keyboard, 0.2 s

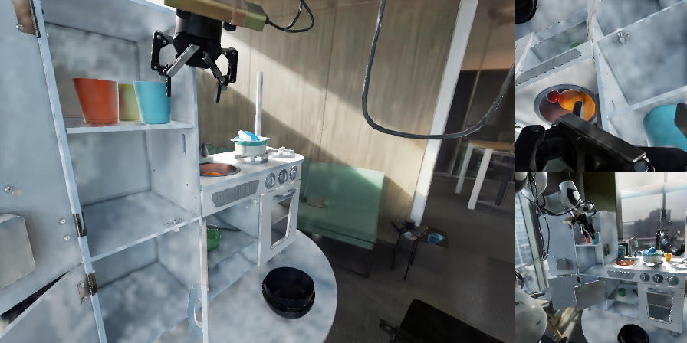R -127 -12 467, -20 93 31, -92 -7 -38, 87. Camera 643, 1 27 96, 100 -4 0

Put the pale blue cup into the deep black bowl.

> a17 r29 s4 i8 q2 j2
